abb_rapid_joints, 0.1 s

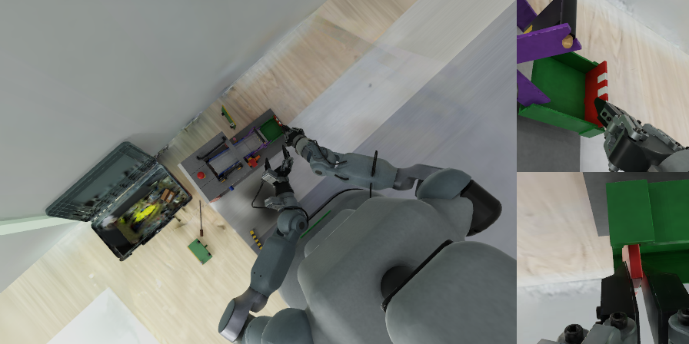R joints -76 67 -1 90 -145 10 -34, 424 -197 83, 76 -7 -64, 9 100 0, 7. L joints 60 -58 41 -103 -68 -26 -29, 356 -78 215, 78 -48 -39, -9 -72 69, 101. Camera 294 68 1283, 4 -4 -100, -68 -74 0
T_ROB_R: MoveAbsJ [-75.8,66.9,-0.7,90.5,-144.8,10.2,-33.7], vmax, fine, tool0;
T_ROB_R: g_MoveTo 7.1;
T_ROB_L: MoveAbsJ [59.8,-58.5,41.3,-102.7,-67.6,-25.9,-28.6], vmax, fine, tool0;
T_ROB_L: g_MoveTo 101.0;

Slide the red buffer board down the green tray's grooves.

T_ROB_R: MoveAbsJ [-75.8,66.9,-0.7,90.5,-144.8,10.2,-33.8], vmax, fine, tool0;
T_ROB_R: g_MoveTo 26.2;
T_ROB_L: g_MoveTo 101.4;
